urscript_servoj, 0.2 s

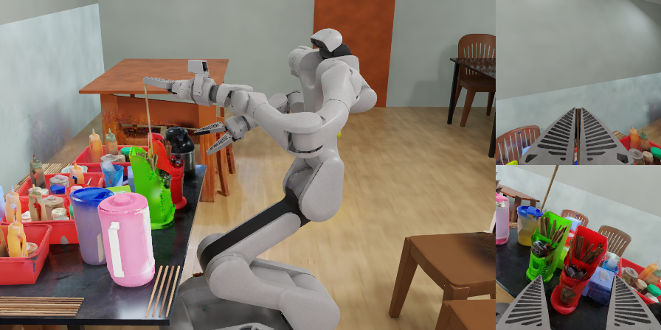R joints -156 6 6 -168 -21 -23 18, 106 -257 243, 93 1 -37, 13 -94 32, 119. L joints 21 56 71 -142 -68 11 41, 312 -112 522, 76 -64 9, -63 -76 -14, 5. Base. Camera 509 1681 871, -27 -90 -34, -96 29 0
servoj([-2.7264, 0.1021, 0.0961, -2.9349, -0.3682, -0.4006, 0.3060]) # right
rq_move(2) # right
servoj([0.3628, 0.9769, 1.2474, -2.4735, -1.1933, 0.1877, 0.7161]) # left
rq_move(244) # left
set_base([0.000, 0.000, 0.0000])

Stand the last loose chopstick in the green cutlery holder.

servoj([0.3810, 0.8331, 1.2687, -2.3603, -1.1317, 0.1573, 0.7634]) # left
rq_move(255) # left
